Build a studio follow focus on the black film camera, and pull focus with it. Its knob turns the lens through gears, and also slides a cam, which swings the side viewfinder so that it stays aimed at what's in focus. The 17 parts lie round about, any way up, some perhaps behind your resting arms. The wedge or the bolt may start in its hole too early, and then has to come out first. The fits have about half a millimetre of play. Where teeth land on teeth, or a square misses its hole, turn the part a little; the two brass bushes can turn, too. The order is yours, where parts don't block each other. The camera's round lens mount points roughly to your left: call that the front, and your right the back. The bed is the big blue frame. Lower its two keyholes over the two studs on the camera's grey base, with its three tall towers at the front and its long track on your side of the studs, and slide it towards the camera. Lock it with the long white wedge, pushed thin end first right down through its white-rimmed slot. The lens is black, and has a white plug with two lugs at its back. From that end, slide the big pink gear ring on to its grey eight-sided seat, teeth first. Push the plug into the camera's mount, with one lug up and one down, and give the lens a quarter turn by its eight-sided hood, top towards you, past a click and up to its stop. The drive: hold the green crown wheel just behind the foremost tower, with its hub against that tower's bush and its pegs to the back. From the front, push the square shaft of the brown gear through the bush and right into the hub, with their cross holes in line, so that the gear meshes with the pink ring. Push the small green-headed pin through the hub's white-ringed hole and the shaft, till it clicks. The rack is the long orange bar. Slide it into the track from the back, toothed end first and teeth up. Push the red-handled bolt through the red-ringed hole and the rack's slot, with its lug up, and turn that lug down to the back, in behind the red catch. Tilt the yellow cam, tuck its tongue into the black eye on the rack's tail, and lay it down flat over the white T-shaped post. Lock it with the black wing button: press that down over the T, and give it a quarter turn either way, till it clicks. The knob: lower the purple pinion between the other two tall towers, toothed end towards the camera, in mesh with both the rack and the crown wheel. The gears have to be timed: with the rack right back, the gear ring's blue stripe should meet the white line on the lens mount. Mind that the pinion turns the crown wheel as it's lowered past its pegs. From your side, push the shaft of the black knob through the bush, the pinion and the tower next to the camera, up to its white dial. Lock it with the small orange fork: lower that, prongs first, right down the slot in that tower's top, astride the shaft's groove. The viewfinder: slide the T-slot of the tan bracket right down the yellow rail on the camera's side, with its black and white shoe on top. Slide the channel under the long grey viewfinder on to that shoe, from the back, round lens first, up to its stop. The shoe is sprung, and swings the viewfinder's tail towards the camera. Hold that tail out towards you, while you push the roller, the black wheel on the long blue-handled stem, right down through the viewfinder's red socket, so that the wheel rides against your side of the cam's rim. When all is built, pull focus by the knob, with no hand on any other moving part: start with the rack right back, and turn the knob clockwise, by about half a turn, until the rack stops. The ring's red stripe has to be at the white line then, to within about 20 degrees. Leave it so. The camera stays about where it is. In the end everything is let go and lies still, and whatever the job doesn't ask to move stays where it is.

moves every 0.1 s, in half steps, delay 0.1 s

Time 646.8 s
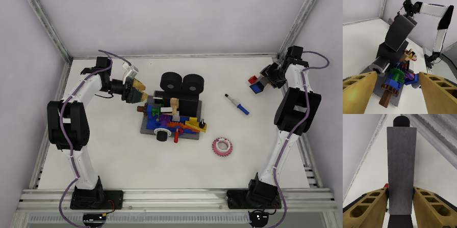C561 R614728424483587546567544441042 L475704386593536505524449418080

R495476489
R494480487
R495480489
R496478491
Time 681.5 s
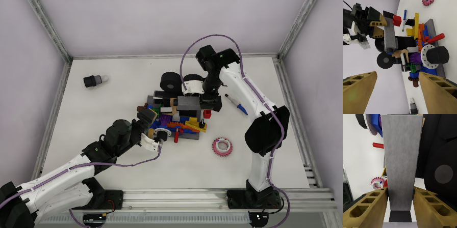C561 R531699374489599504498496600042 L483694355562537569483592466080

R491524494490500478490
R490526495491502482490
R497524495492502484490
R497524495493504485490
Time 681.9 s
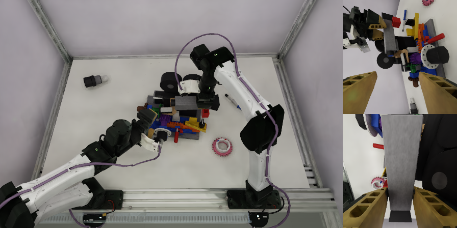C561 R528698374492600503497496600042 L483694355562537569483592466080

R494524494493502485490
R491526494493502485490
R488526496493502485490
R491526497491502487490
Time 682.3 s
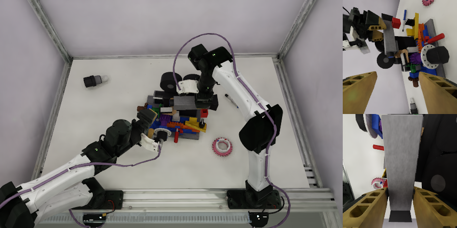C561 R527698374493600504497496600042 L483694355562537569483592466080

R493526497491502487490
R498526494491502487490
R501526494493502485490
R501524494493502485490
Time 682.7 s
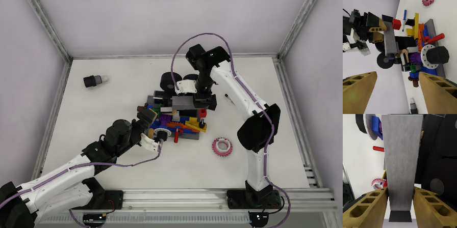C561 R526699374493600503497497600042 L483694355562537569483592466080

R501524494493502485490
R501524494494502487490
R502522496493502490490
R505514497495502492490
R505508497497500495490
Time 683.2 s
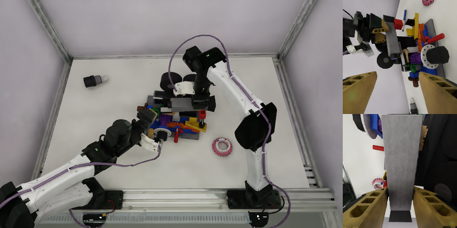C561 R525701374496600501497499600042 L483694355562537569483592466080

R505508497
R503508498
R503508498
R503508498
R503508498
R503506498
R503506498
R503506498
R503506498
R503506498
R507506496
R509506496498498494490
R509506496498498494490
R509508496
R511510495
R510512493498498494490
R509514492498498494490
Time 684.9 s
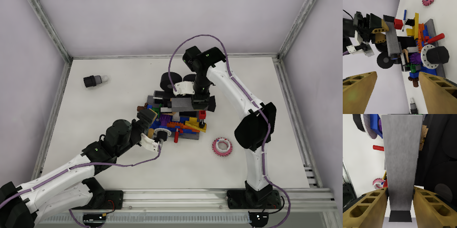C561 R525701374497600501498499600042 L483694355562537569483593466080

R511512491498498494490
R508508490
R505502490
R503500491
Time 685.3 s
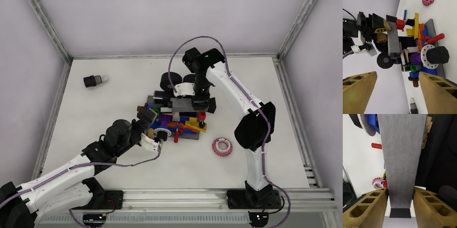C561 R526703374499600500498500600042 L483694355562537569483593466080

R503498491
R503498491
R503498491
R503496491
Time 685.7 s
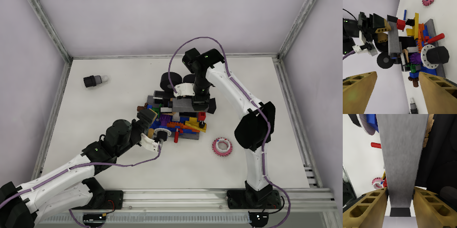C561 R526703374500600500498500600042 L483694355562537569483593466080

R502494492
R502492492
R500494493
R500494493
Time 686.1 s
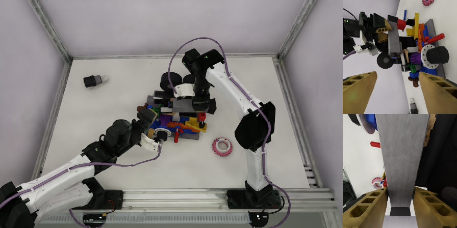C561 R526703374500600501498499600042 L483694355562537569483593466080

R500494493
R499492496
R496490505502502506490
R495490510504504507490
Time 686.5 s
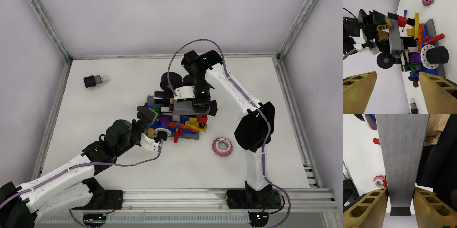C561 R527704371504600498496502600042 L483694355562537569483593466080

R493490514505504508490
R491490515507504510490
R491490515505504508490
R492486510505502508490
R496484505504502507490
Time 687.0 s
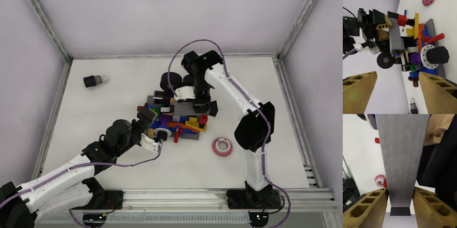C561 R527704371504600497496503600042 L483694355562537569483593466080

R500478500506502506490
R505470497506502506490
R505464490506502506490
R506458480506504506490
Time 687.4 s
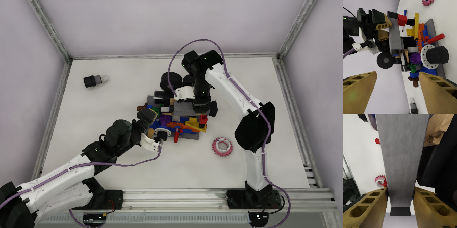C561 R527703370503600497496503600042 L483694355562537569483593466080

R507460474505504504490
R506466470
R506476470
R504486469
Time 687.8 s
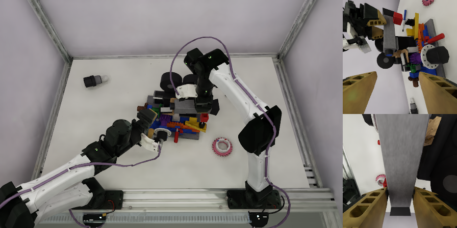C561 R528698369500600502496498600042 L483694355562537569483593466080

R502490470
R501488468
R502484466497500499490
R503486467
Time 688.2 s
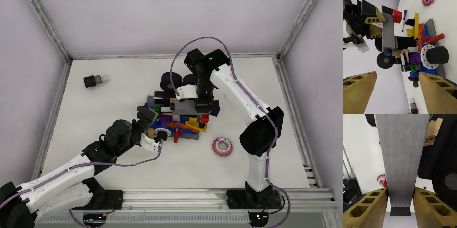C561 R528697367500600502497498600042 L483694355562537569483593466080

R503488472
R504492476
R503494479
R503496479
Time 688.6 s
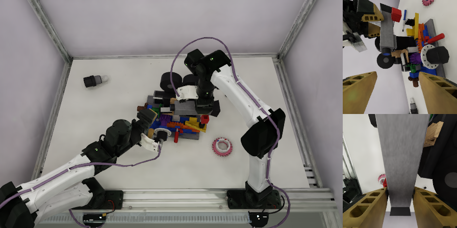C561 R528696366500600502496498600042 L483694355562537569483593466080

R503494479
R503494479
R504496483
R506498487
R507502488493500497490
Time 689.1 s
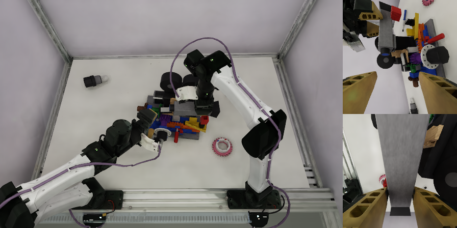C561 R528695365499600503497497600042 L483694355562537569483593466080

R506502491495500496490
R508502490495500496490
R508502490495500496490
R508502490495500496490
R508502490495500496490
R508502490495500496490
R508502490495500496490
R508502490495500496490
R508502490495500496490
R508502490495500496490 L489508498487494494500
R508502490495500496490 L478516493474488489500
R508502490495500496490 L461514495464480481500
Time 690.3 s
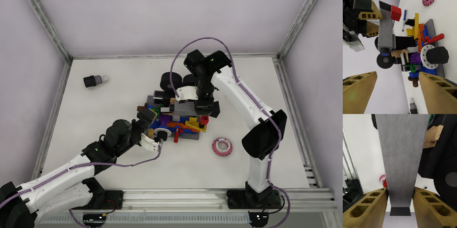C561 R527695365499600502497498600042 L483695355562537569484592464080

R508502490495500496490 L446506497459474474500
R508502490495500496490 L441496500459472470500
R508502490495500496490 L443490497459472467500
R508502490495500496490 L446488494458474465500
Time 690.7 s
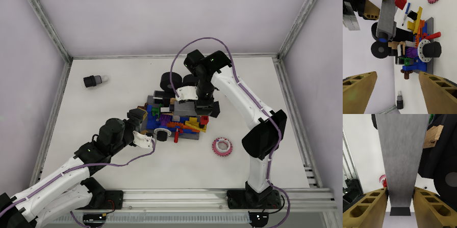C561 R527695365499600502497498600042 L474696356556542572501586449080

R508502490495500496490 L448492493457474466500
R508502490495500496490 L450494492457474466500
R508502490495500496490 L450494489457476466500
R506502491495500496490 L452494488455476465500
